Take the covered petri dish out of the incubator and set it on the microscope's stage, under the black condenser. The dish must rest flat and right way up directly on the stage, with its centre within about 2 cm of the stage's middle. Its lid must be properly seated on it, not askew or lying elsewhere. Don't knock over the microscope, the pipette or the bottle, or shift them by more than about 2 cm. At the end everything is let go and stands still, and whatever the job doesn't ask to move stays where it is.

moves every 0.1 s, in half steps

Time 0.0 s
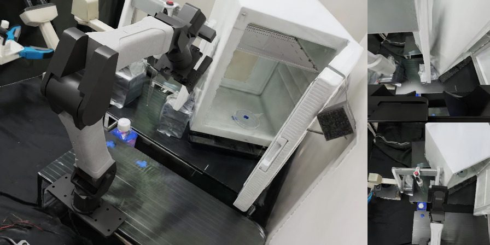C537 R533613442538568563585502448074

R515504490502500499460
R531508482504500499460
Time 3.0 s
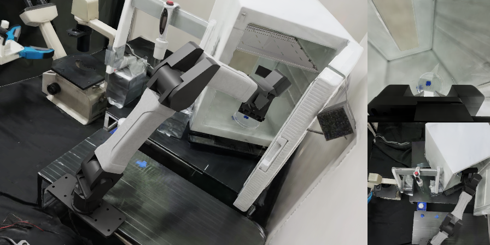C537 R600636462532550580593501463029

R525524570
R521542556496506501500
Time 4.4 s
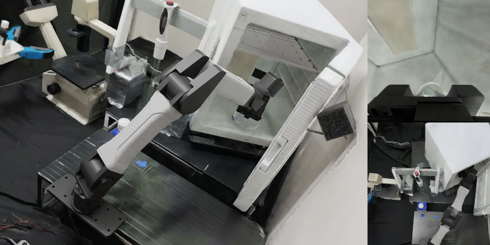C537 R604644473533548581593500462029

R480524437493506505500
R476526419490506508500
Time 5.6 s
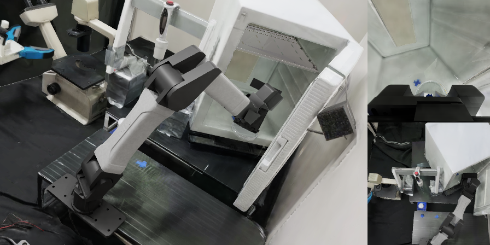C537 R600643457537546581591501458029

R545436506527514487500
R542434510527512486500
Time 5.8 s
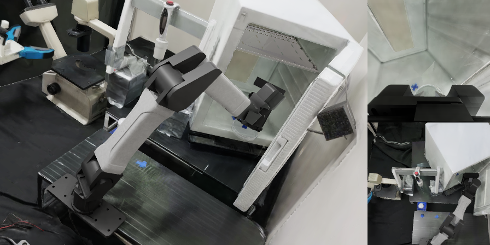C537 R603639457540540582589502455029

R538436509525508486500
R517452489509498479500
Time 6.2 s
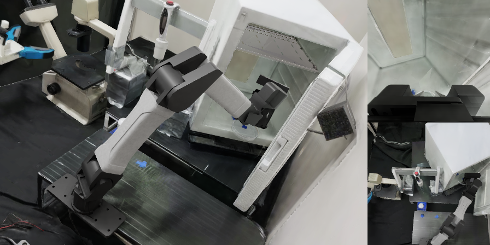C537 R605636457542534584590497456029

R471474434476468443500
R463466431472460421500
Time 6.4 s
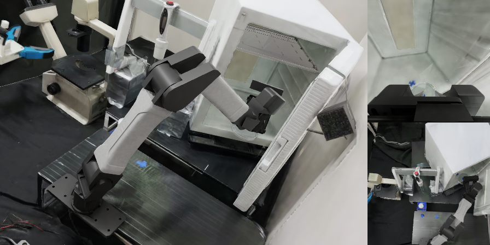C537 R602638451539535585592486463029

R464460434472454404500
R469466441474452392500
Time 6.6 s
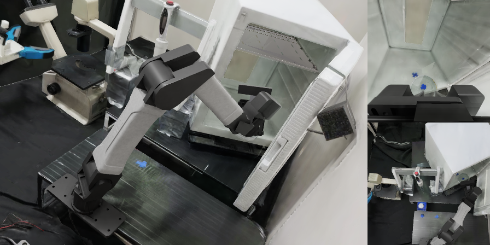C537 R599638446536534587591466475029

R474472448478452386500
R482480460482456381500
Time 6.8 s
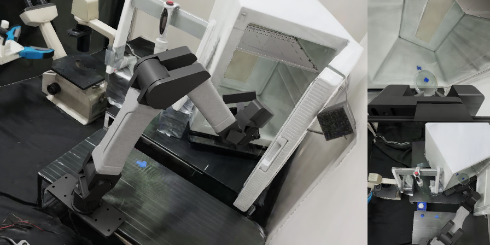C537 R596641442534531589583446488029

R485482467485458377500
R492480479490460373528
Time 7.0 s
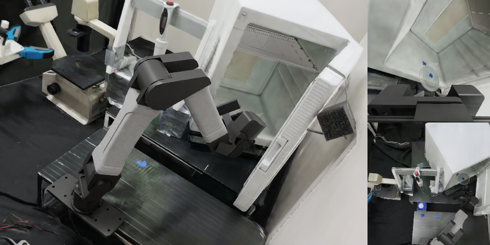C537 R593643439531527591568427498035

R500482489494464374528
R506494500498470387516
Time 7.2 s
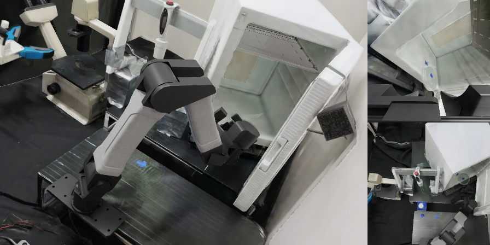C537 R594645438529520593547412504059

R504502505499476402500
R505488507503482418500
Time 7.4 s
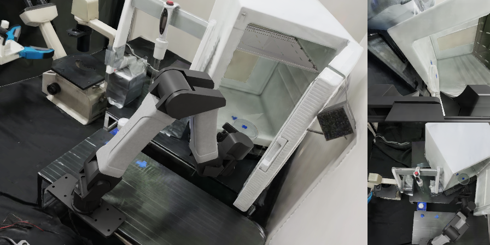C537 R594650439527516595530405508057

R507476506506488431500
R505466502504492449500
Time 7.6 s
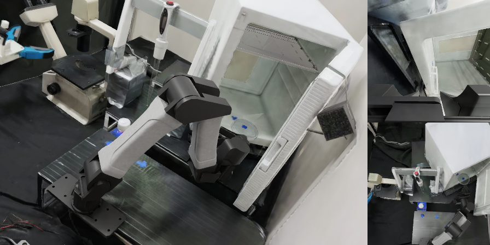C537 R594650440525512596517402507057

R506464498503496464500
R505466496503498475500
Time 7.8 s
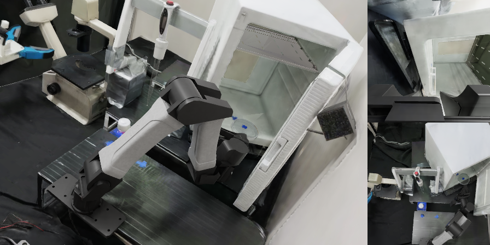C537 R594649440525509596510401507057

R506474493502500482500
R506482493501500487500
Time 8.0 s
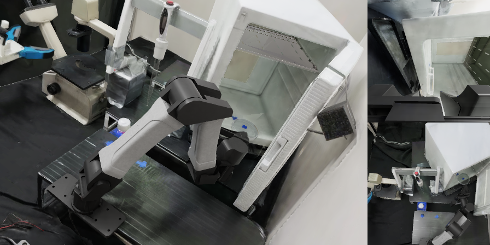C537 R594647440525508597507400506057

R506488493501500491500
R504490494500500494500
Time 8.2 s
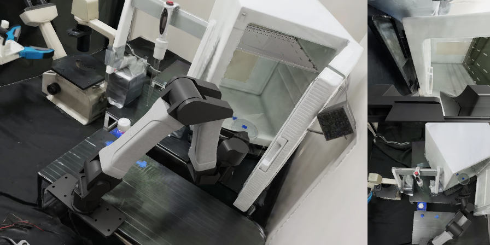C537 R594647439525507597505400506057

R503494497
R500496500
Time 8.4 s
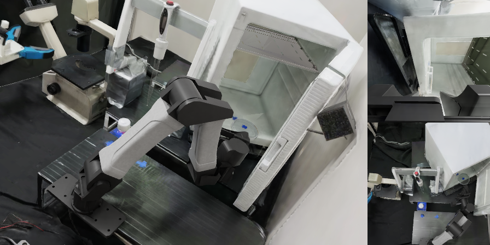C537 R594647439525507597504400506057

hold
hold
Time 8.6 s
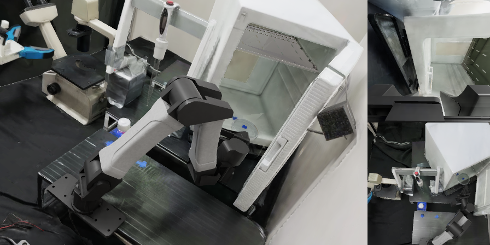C537 R595646439525507597504400506057

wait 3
R503504507
R506510515502500499500
R509514529
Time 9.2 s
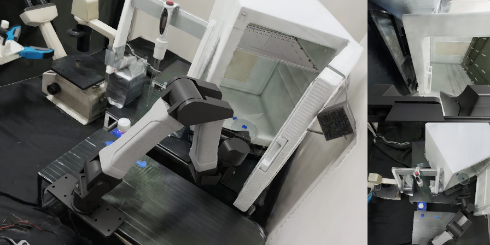C537 R596646440525506597502400506057

R512522538503502501500
R507520540
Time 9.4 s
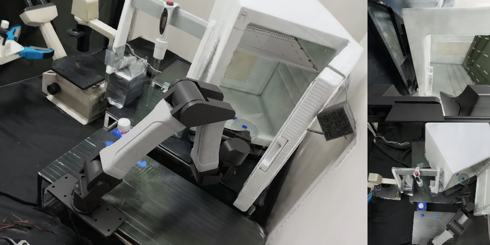C537 R596647442524506597502400506057

R504512537
R503504520
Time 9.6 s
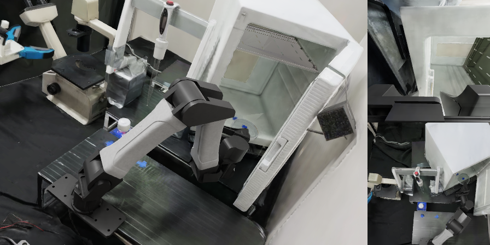C537 R596647445524505597501400505057

R505504509501504504500
R504506505502504506500
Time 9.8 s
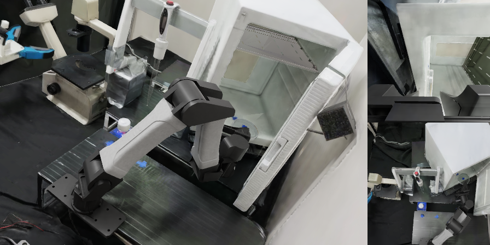C537 R597647446524505597501400505057

R501506504502504506500
R501506504502504506495
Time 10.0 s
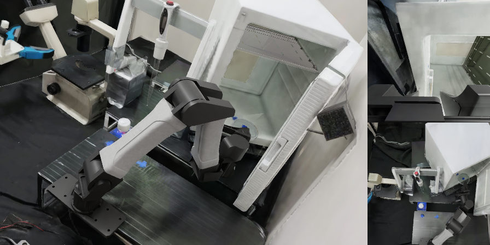C537 R597647445525505597502400505056

R501506504501502504495
R500506504501502504489
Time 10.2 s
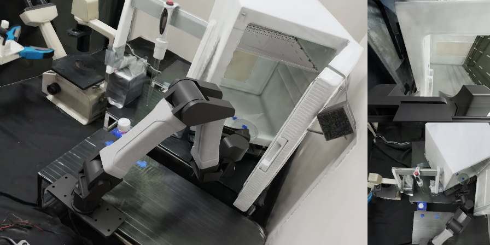C537 R597647445525505597502400505049

R500506506501502504489
R500506506501502504489
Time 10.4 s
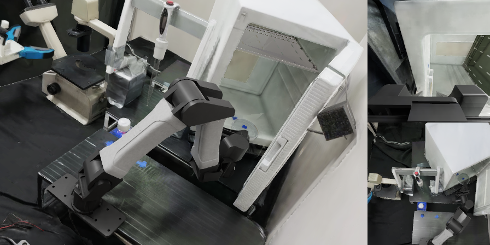C537 R597647445525505597502400505037

R500506504501502504489
R500506504501500502489
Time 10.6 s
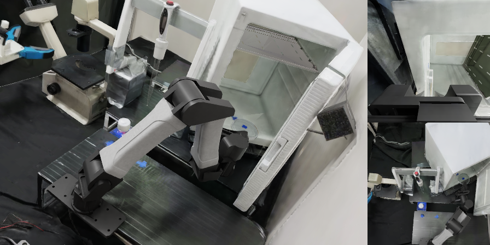C537 R597647446525505597503400504026

R501506502499500503489
R500504500498500501489
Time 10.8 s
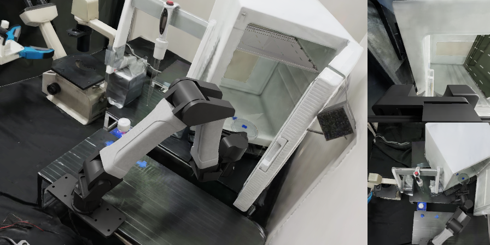C537 R597647446525505597503400504020

R500502500500500500489
R500502500500500500490
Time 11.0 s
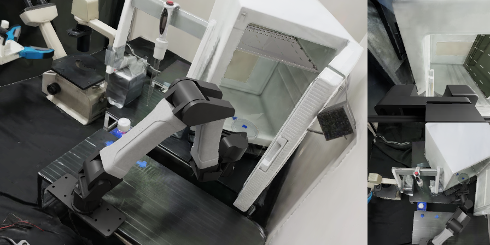C537 R597647446526505597503400504018

R500502500500500500495
R500500500500500500495
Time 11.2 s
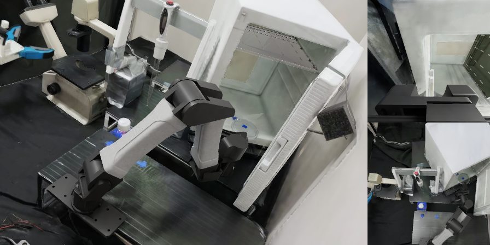C537 R597647446526505597503400504018

R500500500500500500495
R500502500500500500505
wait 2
R495484493
R492466484496502501500
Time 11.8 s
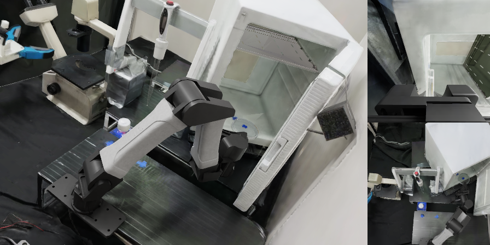C537 R597647446526505597503400504018

R476440460494506502500
R461414438494512502500
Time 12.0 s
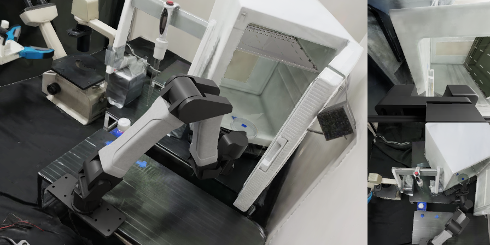C537 R594644444526507596506400506018

R435394414495518498500
R421394393492524497500
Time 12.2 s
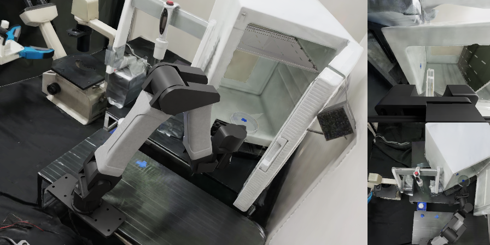C537 R589634438530507595505400506018

R403414392492526501500
R393430400491524504500
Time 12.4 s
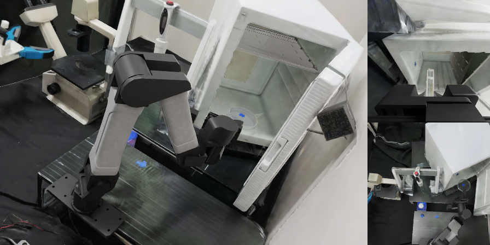C537 R581625430536507593503400506018

R388452421491520505500
R386472432491516510500
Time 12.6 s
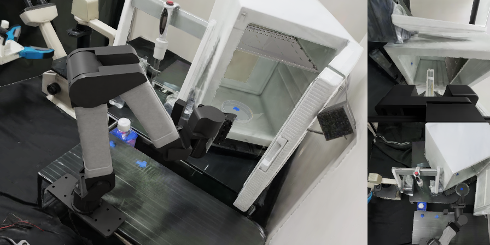C537 R571617424541506591501400506018

R383492451490512512500
R379504463489508515500
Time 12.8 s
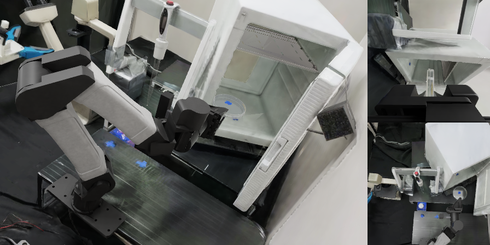C537 R562611420544505590499400506018

R365516483487500518500
R353528501486490520500
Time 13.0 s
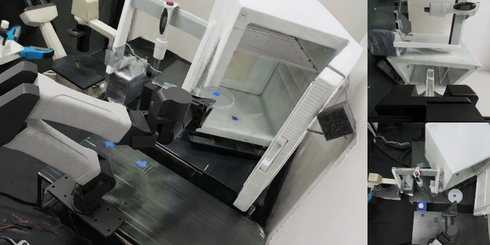C537 R550605420542503591496400505018

R347546520483482524500
R349562532481476524500
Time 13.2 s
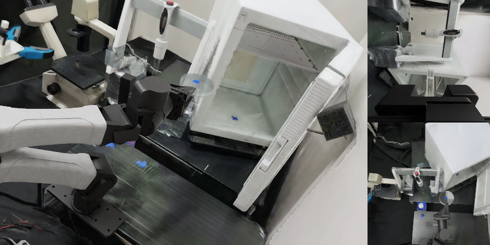C537 R535603423533502594495400504018

R369570537480476525500
R391568535480480521500
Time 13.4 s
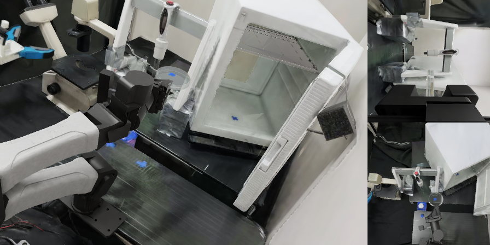C537 R521606428519507598498400507018

R409556531483486513500
R415542530488488507500
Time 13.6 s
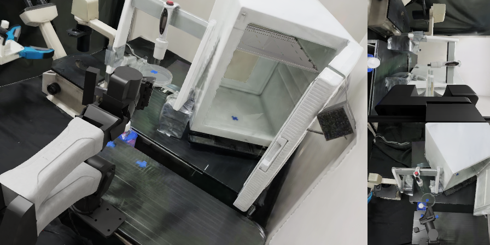C537 R510608433508511599500401511018

R413538535493490503500
R411542541494490502500
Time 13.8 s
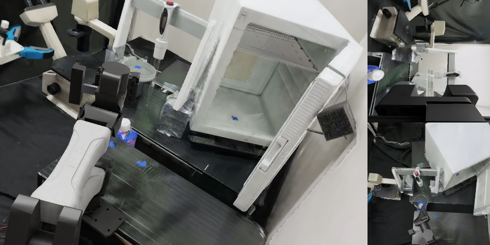C537 R500611437498513599499401513018

R402550551496492501500
R395546555501496502500
